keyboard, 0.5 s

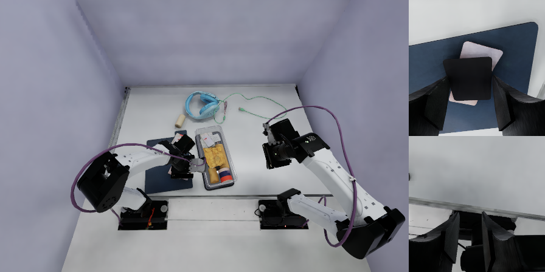R 280 694 269, -6 96 29, 98 0 22, 29. L -116 827 282, 25 97 -2, -4 -1 -100, 54. Camera 846, 0 86 51, 100 0 0

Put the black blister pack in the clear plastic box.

R> x1 L> d1 r64 w2 x13
